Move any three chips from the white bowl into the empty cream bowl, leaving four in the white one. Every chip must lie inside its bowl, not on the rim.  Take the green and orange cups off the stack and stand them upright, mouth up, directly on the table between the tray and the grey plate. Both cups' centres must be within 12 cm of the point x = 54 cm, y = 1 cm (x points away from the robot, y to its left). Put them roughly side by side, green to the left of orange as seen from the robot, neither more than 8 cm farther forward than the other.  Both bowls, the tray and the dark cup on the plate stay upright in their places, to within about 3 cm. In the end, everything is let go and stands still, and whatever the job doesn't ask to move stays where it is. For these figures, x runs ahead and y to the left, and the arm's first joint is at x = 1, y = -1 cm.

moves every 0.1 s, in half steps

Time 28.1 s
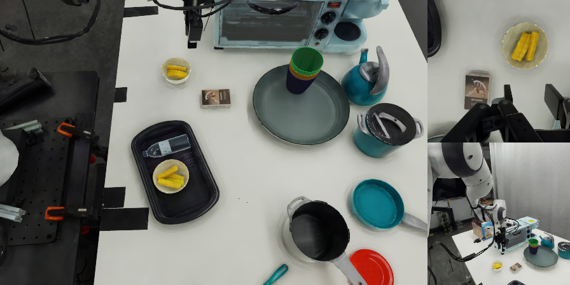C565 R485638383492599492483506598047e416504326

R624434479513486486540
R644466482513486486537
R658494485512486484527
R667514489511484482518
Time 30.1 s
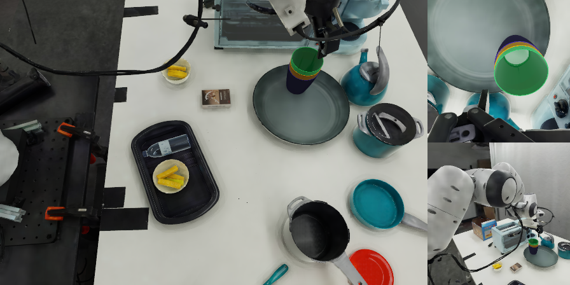C565 R554634375519598506466501594088e441526324

R507508500
R506502499
R503498498
R500496500
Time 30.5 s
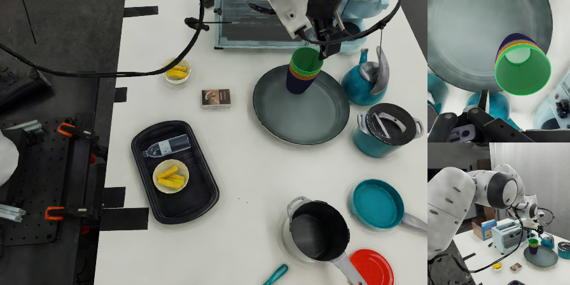C565 R555635375519598507465500594088e442528324

R498496501
R497498499
R497498499
R497498499
R496498500
R497498499
R497498499
R499520503
R503540505
R503558505
R505570504
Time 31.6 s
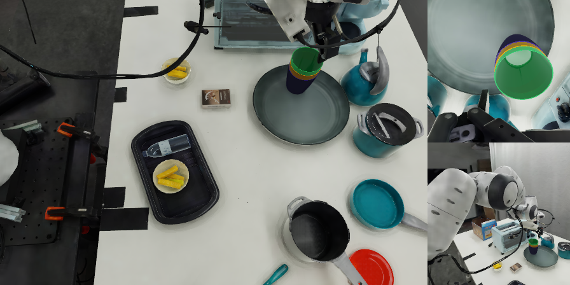C565 R555638376519598507465501594088e443529325

R505566504
R506556503
R506534503
R506518503
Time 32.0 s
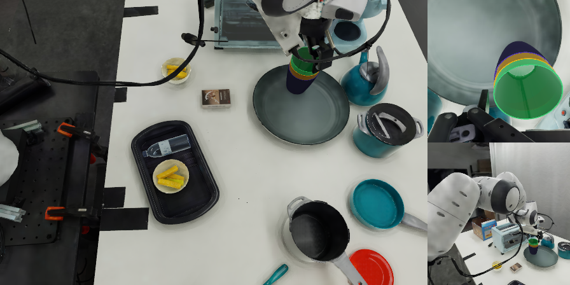C565 R554646376519598507465500594088e444532325

R507508505
R507504505
R507504505
R506504503
R506506503
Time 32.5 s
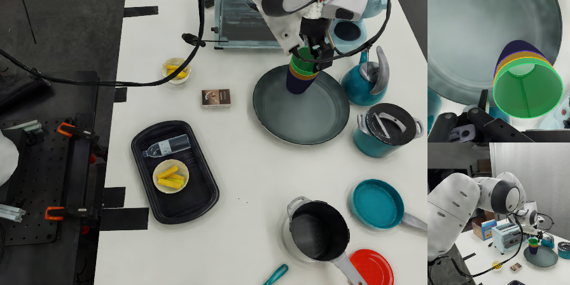C565 R555646376520598507465501593088e445533326

R504506502
R503514501
R503520501
R502518499
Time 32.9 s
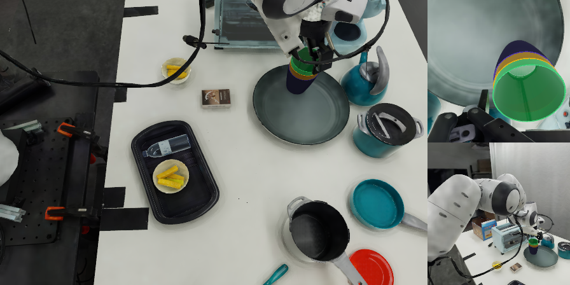C565 R555648376519598507465501594088e445534326

R501514502
R501506502500502500474
R501500502500502500474
R500496500500502500477
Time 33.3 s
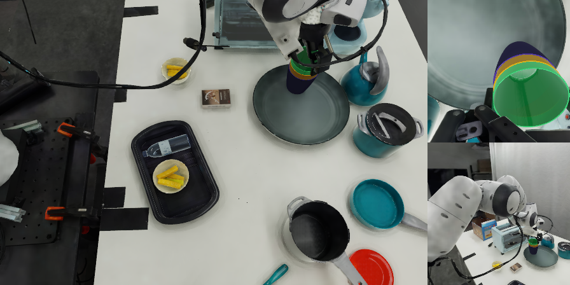C565 R556649376519598507465501594078e446535326

R499498498500500500484
R499498498500500500484
R499498498500500500484
R488480495
R477464492
R477420492
R476380491
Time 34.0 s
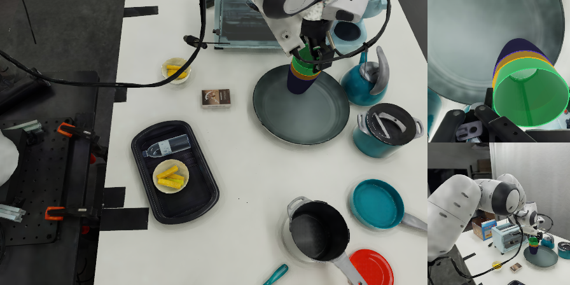C565 R557645376521597507465501594078e445533326

R474360492
R470360492
R466402494502500508490
R465448495502500508490
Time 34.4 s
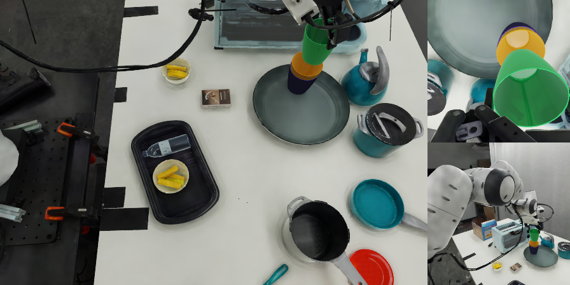C565 R558626376524597505466503594078e440525325

R465484495503500510490
R466502494503500510490
R467504496503500510490
R472500495503500510490
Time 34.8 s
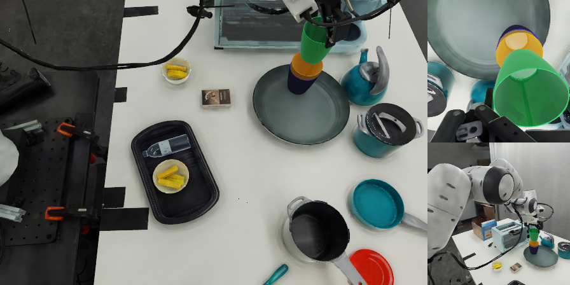C565 R556626376522597506467502594078e439524325

R475496496502498508490
R482492497
R489490497
R495494499
